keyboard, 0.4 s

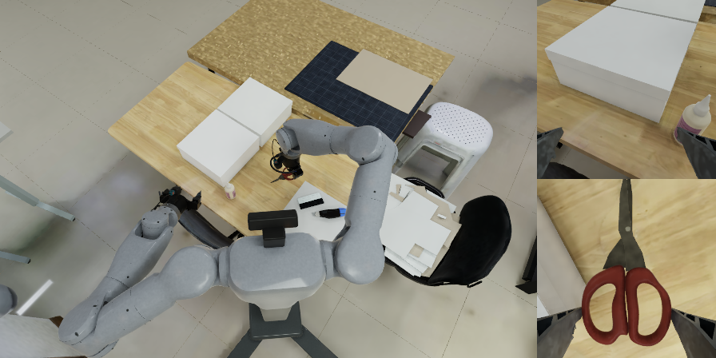R 72 1139 630, 1 100 0, -48 1 88, 63. L -315 1089 520, 17 58 80, 98 -1 -21, 83. Camera 1267, -1 89 47, 100 2 0

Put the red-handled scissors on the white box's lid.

R> d11 r14 s100 q15 x41
